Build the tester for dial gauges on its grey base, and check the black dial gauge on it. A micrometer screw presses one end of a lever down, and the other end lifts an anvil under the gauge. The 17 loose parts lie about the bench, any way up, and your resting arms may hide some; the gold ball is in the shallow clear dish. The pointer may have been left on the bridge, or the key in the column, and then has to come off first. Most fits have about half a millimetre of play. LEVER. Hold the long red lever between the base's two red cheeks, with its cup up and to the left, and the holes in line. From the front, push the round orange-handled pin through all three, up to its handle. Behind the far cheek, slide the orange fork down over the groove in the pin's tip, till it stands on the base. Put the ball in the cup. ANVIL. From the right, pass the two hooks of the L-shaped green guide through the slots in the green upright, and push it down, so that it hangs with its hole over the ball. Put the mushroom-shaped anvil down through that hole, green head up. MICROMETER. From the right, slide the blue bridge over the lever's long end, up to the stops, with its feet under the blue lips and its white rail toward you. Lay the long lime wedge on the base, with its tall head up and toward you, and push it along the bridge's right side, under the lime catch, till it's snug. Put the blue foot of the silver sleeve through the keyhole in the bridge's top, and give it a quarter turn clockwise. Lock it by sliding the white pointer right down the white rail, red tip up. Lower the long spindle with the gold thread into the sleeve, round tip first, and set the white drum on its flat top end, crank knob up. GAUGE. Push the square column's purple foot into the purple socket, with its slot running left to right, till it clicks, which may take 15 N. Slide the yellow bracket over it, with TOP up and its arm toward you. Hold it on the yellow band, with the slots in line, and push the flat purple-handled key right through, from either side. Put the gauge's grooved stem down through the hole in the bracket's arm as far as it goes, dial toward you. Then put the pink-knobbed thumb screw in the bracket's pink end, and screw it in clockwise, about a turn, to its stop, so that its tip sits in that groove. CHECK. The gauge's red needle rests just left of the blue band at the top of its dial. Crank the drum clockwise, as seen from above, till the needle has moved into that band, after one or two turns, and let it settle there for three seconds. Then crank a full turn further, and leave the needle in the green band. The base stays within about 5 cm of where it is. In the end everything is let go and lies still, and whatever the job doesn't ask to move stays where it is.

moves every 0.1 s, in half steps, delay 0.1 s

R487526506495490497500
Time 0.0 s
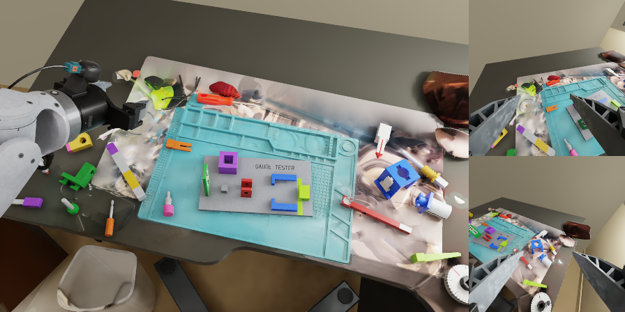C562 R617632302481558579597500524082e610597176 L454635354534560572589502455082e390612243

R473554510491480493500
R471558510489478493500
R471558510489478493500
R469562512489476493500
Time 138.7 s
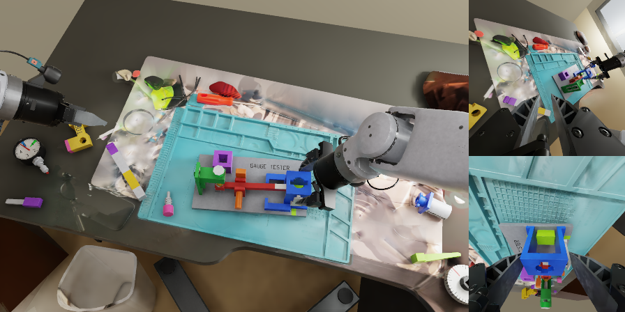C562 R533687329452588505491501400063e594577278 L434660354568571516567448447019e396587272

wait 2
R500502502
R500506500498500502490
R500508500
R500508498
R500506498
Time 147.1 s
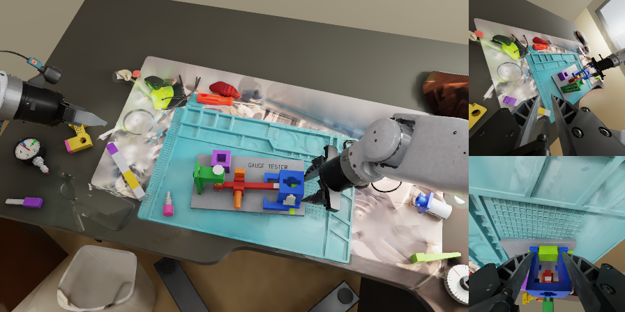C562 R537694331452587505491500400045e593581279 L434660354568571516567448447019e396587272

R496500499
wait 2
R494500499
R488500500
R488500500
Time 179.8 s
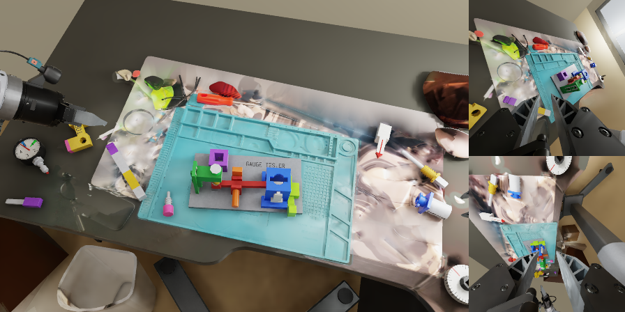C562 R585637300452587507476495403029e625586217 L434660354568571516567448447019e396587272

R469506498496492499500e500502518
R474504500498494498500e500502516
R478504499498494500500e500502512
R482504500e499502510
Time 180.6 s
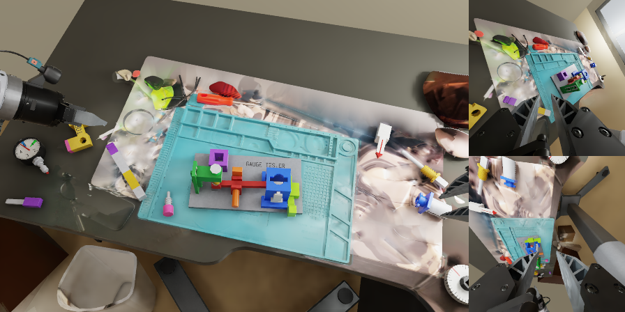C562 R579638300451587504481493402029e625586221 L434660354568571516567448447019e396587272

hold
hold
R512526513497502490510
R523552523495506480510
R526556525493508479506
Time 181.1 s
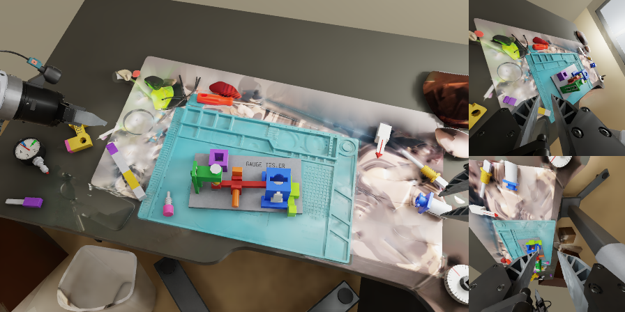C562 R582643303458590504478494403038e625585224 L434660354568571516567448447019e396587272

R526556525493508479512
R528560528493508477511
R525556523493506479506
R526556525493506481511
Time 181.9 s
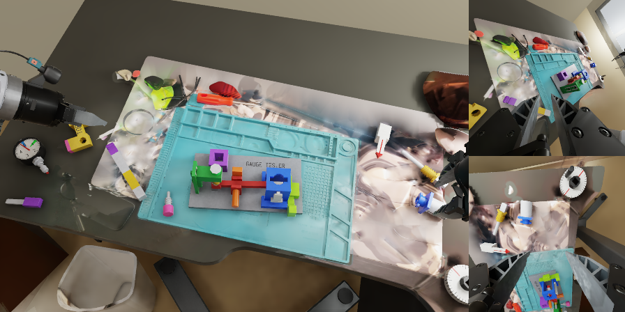C562 R593665313486599499464494407059e622584241 L434660354568571516567448447019e396587272

R528550526493506479500
R526552529495506478500
R528558526493508477500
R523554521493508481500
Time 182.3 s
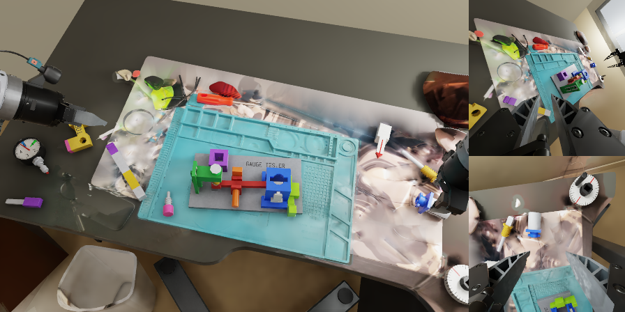C562 R599676319501600495458496409059e618584250 L434660354568571516567448447019e396587272

R514534514496504488500
R514528510497502490500
R516528512496504488500
R514528512496504488500e478500533
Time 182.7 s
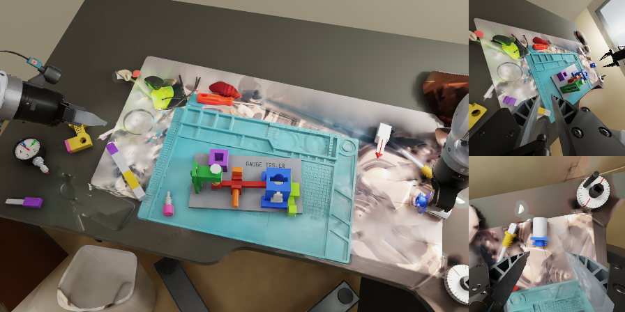C562 R601682322509599493455498411059e614586257 L434660354568571516567448447019e396587272

R510522511497502490500e482498529
R509514509497502492500
R509512509
R509512505499502496500
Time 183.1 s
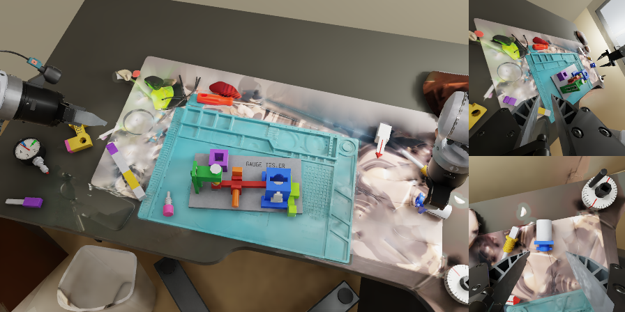C562 R603685324514599491453498412059e611587262 L434660354568571516567448447019e396587272

R506510503499502496500
R505510503499500496500
R506510503499500496500
R506510503497502494500
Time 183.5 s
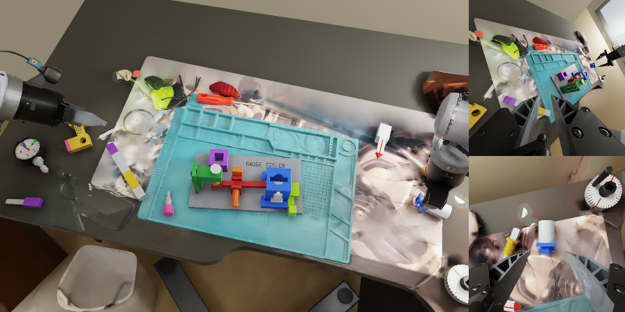C562 R604687325516598491453499412059e610587263 L434660354568571516567448447019e396587272

R506506503e491496511
R502504502
hold
hold
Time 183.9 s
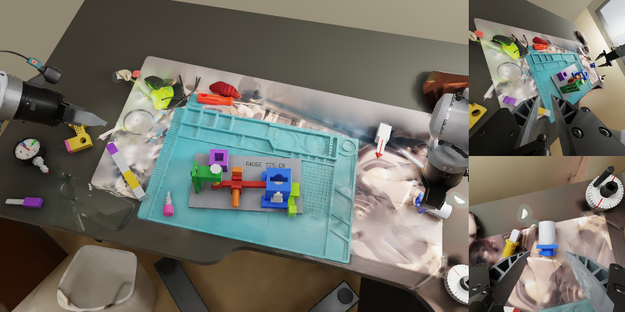C562 R604688325518598489452499412059e609588265 L434660354568571516567448447019e396587272

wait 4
R504516497502496502500
R506528497
R505532491498496502500
R501520496
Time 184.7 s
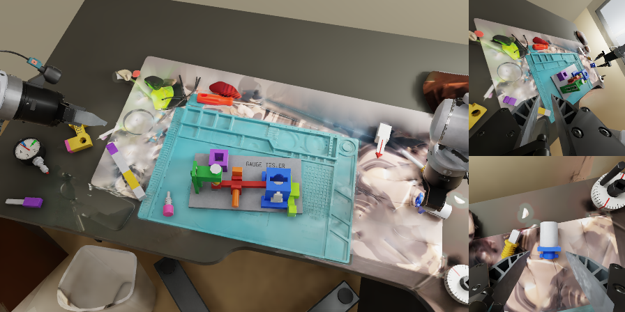C562 R605692325517598491454499411059e609589265 L434660354568571516567448447019e396587272

R502518498
R502518498
R499516496
R500512498
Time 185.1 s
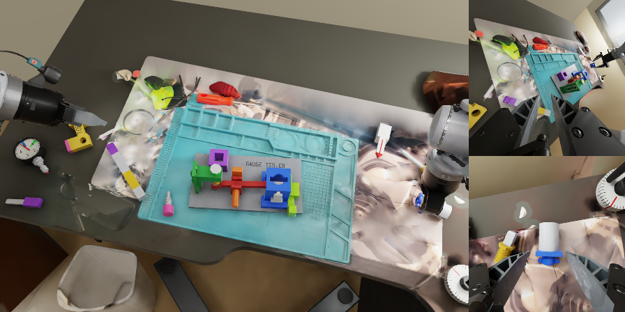C562 R606695324517598490455499411059e609591265 L434660354568571516567448447019e396587272

R500512498
R500512498
R500512498
R500510498
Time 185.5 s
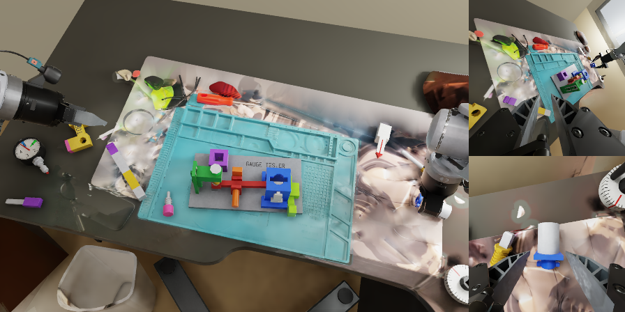C562 R606697324517598490455499411059e609592265 L434660354568571516567448447019e396587272

R500506498500500500460
R498502500500500500460
R498502500500500500460
R498502500500500500460
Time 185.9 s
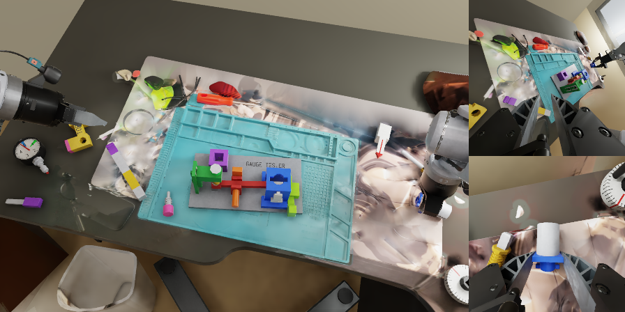C562 R606698324517598490455499411040e609592265 L434660354568571516567448447019e396587272

R498500500500500500460
R498500500500500500460
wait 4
R496478499498502502490 L529498490505510503505
R494456499499506504490 L556494482511522505505
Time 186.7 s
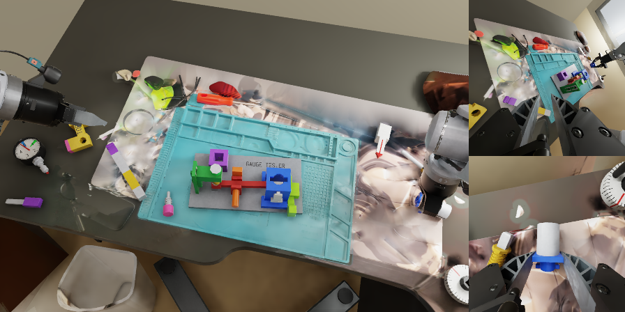C562 R605697323516598489455498411040e609592265 L435661353568572515567449445020e395587272

R499452504501506504490 L560488484512522502500
R493468505497514510490 L558490484513522504506
R482480502492522517490 L564490481513524506506
R486486504494520513490 L558488484511522505500
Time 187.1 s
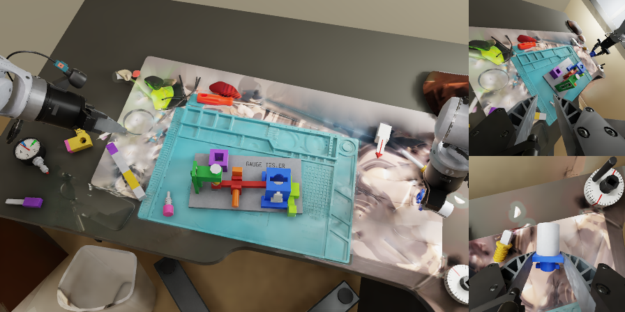C562 R603690323507599485447491416040e609590265 L448660349567574510558457431028e395586271

R484490504494520513490 L561488486512522502506
R480490501490524517490 L566490483515524504506
R486492504492520513490 L560490484513522504500
R486492504494520513490 L560488484513522504507
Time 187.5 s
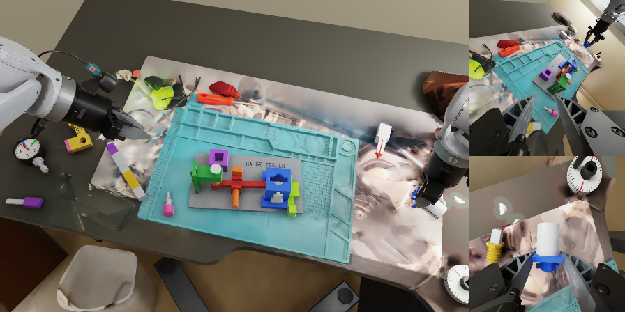C562 R599689323495598479437481425040e608591267 L459658346566575506548465419034e396585272

R478490501492524517490 L566490483513524506506
R484490502494520515490 L560490484511522505500
R484492502492520515490e487496512 L560490484513522504506
R478490501490524517490e486496514 L564490481515524504506
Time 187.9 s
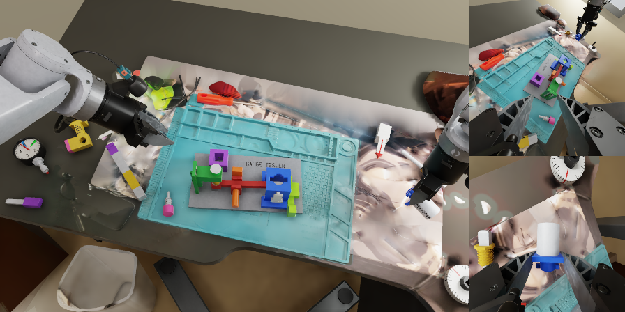C562 R594687323479595475430468437040e606592268 L470657343564577503536474411041e398583275

R488490504493518511490 L560488482510522503500
R486488504494520513490 L558490484511522505500
R482490500490524517490 L566490483515526506500
R484492502492520515490 L560490484513522504500
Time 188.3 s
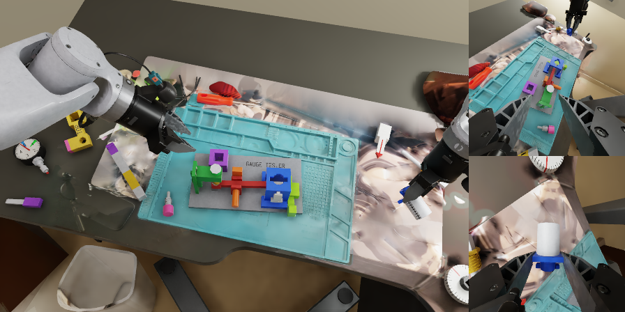C562 R590685323466590473425457450040e605593270 L483655339561579499521483404044e401582279

R484492502494520513490 L560490484513522504500
R478490501492524517490e493500507 L564490481513526506500
R482490500492520515490e491496509 L560490482511522505500e524498527
R492490501491518511490 L560490484513522504500e526500527
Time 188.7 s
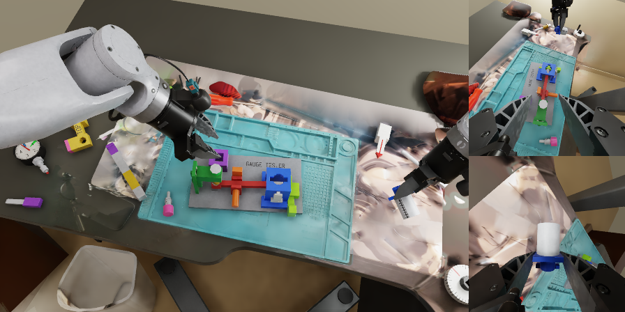C562 R586685322453584474424446463040e604595271 L495653336558581497507491401044e406580285

R480486505492522517490 L566492481513524504500
R484492502492520515490 L562492481511522505500
R484492500492520515490 L560492482513522504500
R480490503492524517490 L566490481515526504500
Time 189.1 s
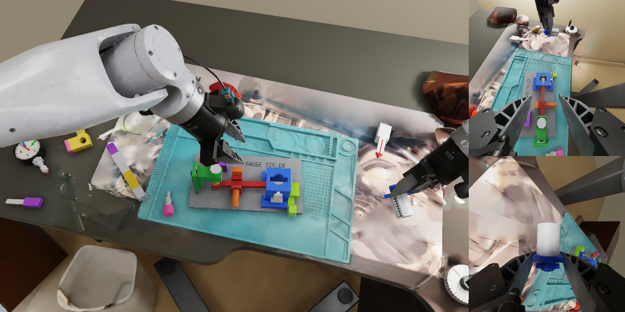C562 R582683323441577477426436477040e603597271 L506653333554584495492499400044e412578290

R484490500492520515490e500496500 L560490482511522505500
R486490500492520515490e500494500 L560490484511522505500
R486488502490522514490 L565490485515524506500
R486488502492520515490 L560490484513522504500
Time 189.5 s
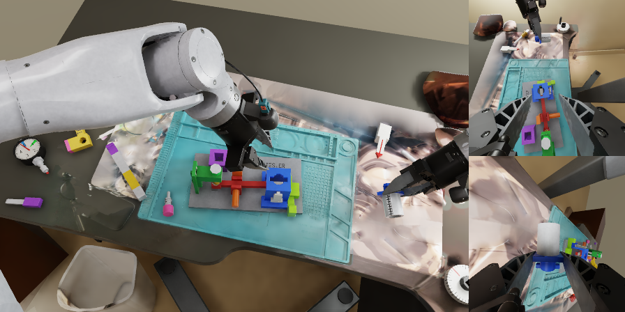C562 R578681323429568483432427493040e604598270 L518651329550586494475507403044e421575296

R484492498492520515490 L560490484513522504500
R480488501492524517490 L565490485513524504500
R482488500494520517490e509494491 L560490484513522504500
R482488500493522519490e509494491 L531494492506510503500
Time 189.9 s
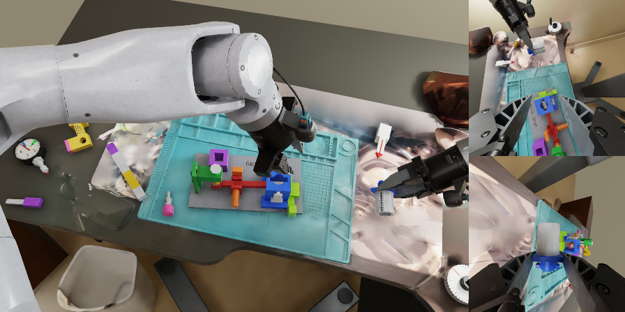C562 R574679323419558491441419506040e606599267 L530649325546588493461514409044e430573300

R480488499489526520490 L510496499
R474484500487530524490 L501498504
R477488495485530524490
R475486497487530522490
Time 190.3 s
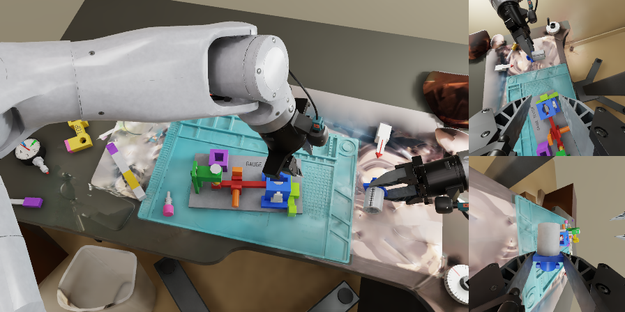C562 R568677324410544504458413524040e609598264 L531649325546589494460515410044e432572301

R476484499487530522490
R476482499487530524490
R476484499487530524490
R474484500489530524490e509484489
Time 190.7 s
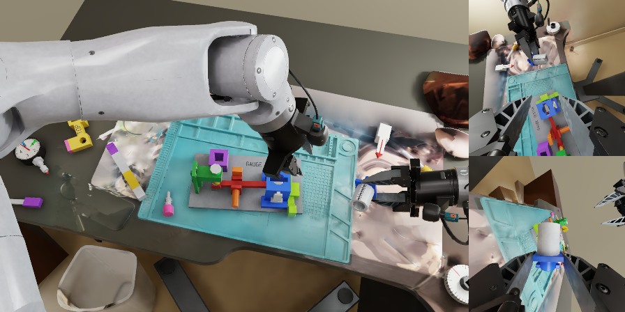C562 R562675324407531520479411539040e612596261 L531649325546589494460515410044e432572301

R474484500489530524490e505482493
R473484498487530524490
R474482500487530524490
R476484499487530524490
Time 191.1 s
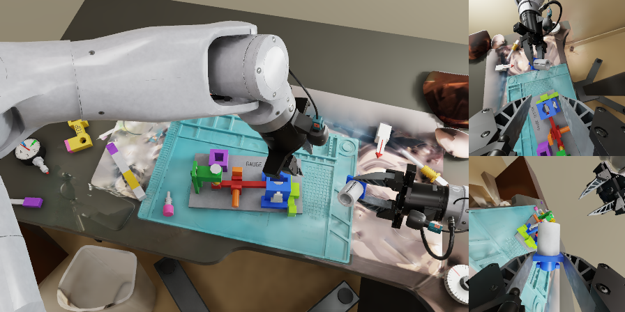C562 R557672324410518539504413549040e613594259 L531649325546589494460515410044e432572301

R474482500489530526490
R474484500487530526490
R473486498487530524490
R473486498487530524490
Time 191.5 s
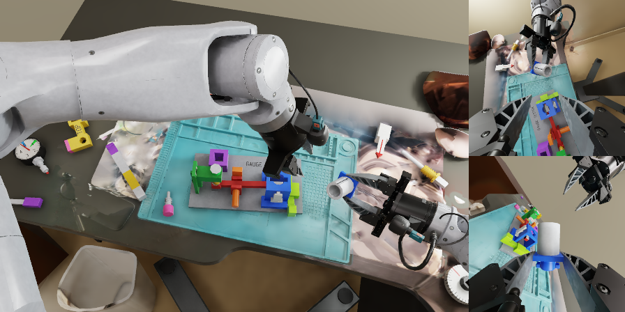C562 R552669325418507557529420552040e615595256 L531649325546589494460515410044e432572301

R473486498487530526490
R473486498487530526490
R471484498487530526490
R472484500487530526490
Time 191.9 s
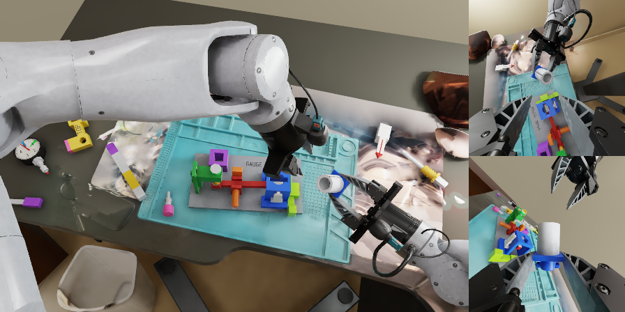C562 R546667325432501573553432550040e616597255 L531649325546589494460515410044e432572301

R470484500487530526490
R480490499494516515490
R479490497494514513490
R486488502494520515490
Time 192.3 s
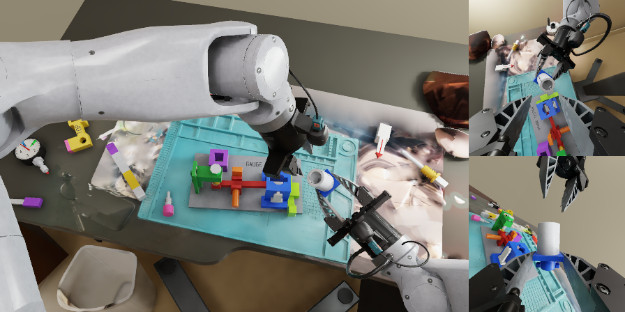C562 R543666326445498584569442544040e615600255 L531649325546589494460515410044e432572301

R478486499494516517490
R488494500495508511490
R490494499497508508490
R492492501497512508490
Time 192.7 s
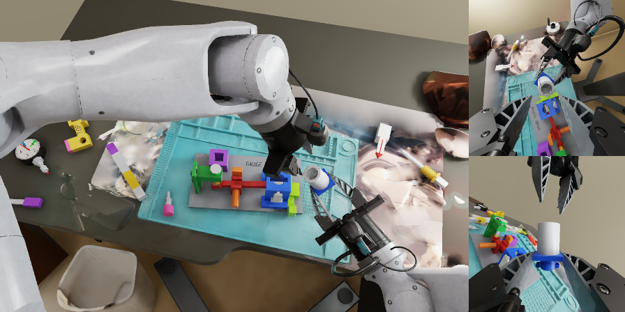C562 R540665325453497588577450539040e614602256 L531649325546589494460515410044e432572301

R488492500497510508490
R488492502497510508490
R490492501495510511490
R488492500497508508490
